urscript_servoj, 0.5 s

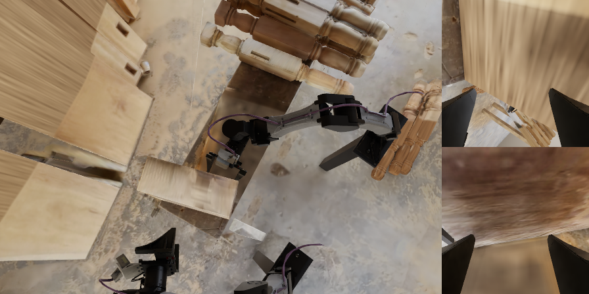R joints 41 141 96 21 -57 -21, 355 182 65, -17 96 -22, 98 18 2, 87. L joints 40 112 98 -77 57 2, 348 413 207, 53 -66 -54, 34 -42 84, 87. Camera 271 290 1239, 12 -17 -98, -80 -60 0
servoj([0.7201, 2.4590, 1.6784, 0.3744, -0.9919, -0.3659]) # right
rq_move(0) # right
servoj([0.6927, 1.9607, 1.7181, -1.3502, 1.0023, 0.0274]) # left
rq_move(1) # left

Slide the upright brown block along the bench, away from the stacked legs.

servoj([0.7052, 2.4535, 1.6572, 0.3716, -0.9612, -0.3313]) # right
rq_move(0) # left
